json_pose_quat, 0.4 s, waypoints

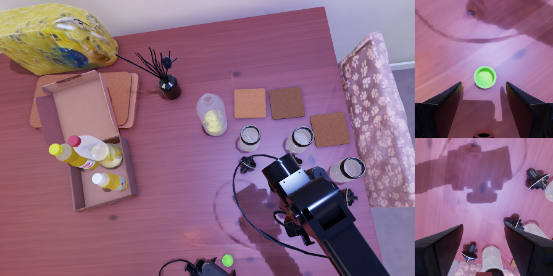R 309 -109 185, 1 3 -100, 95 31 2, 56. L 135 46 37, 43 -26 -87, -52 -86 0, 58. Camera 298 -5 851, 25 12 -96, 1 -99 -12
{"right": {"position": [0.309, -0.109, 0.185], "rotation": [0.003, -0.587, -0.809, -0.016], "gripper": 0.056}, "left": {"position": [0.135, 0.046, 0.037], "rotation": [0.069, 0.931, -0.259, 0.247], "gripper": 0.058}}

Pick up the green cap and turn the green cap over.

{"right": {"position": [0.308, -0.108, 0.185], "rotation": [0.003, -0.586, -0.810, -0.016]}, "left": {"position": [0.147, 0.036, 0.016], "rotation": [0.072, 0.931, -0.258, 0.250]}}
